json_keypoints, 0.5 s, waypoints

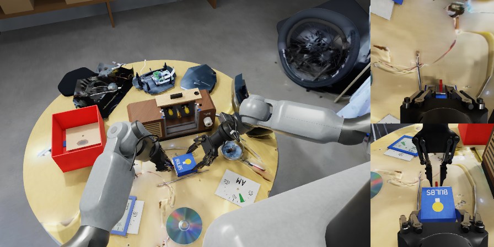R 458 14 26, 1 71 -71, 100 -1 0, 68. L 458 85 22, -1 -42 -91, 100 0 -1, 20. Camera -6 195 891, 58 -20 -79, -33 -94 0
{"right": {"points": [456.5, -70.7, 110.6, 413.6, 14.7, 25.8, 501.6, 13.7, 25.9]}, "left": {"points": [458.4, 135.6, 130.3, 477.9, 84.6, 21.5, 437.6, 84.7, 21.7]}}

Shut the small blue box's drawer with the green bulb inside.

{"right": {"points": [456.2, -70.5, 110.7, 416.9, 14.8, 25.8, 497.8, 13.9, 25.9]}, "left": {"points": [459.1, 140.4, 148.3, 478.4, 89.0, 39.8, 438.8, 89.4, 39.8]}}
